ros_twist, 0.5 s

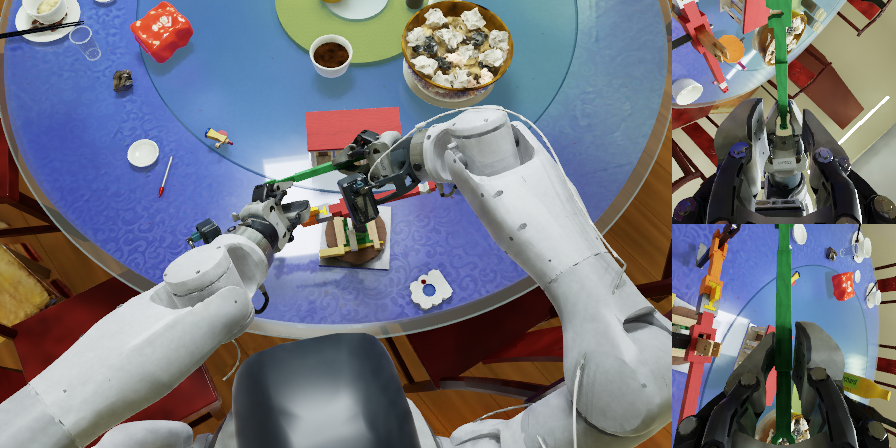R 456 -21 376, 22 78 -59, 63 35 70, 12. L 392 58 398, 79 -29 -55, 62 36 70, 26. Camera 58 -22 1139, 36 1 -93, 1 -100 -1

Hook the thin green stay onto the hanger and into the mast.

right_twist: {linear: {x: -0.048, y: 0.023, z: -0.043}, angular: {x: -0.14, y: -0.50, z: 0.23}}
right_gripper: {position: 0.000}
left_twist: {linear: {x: -0.014, y: 0.017, z: -0.062}, angular: {x: -0.15, y: 0.47, z: -0.20}}
left_gripper: {position: 0.028}
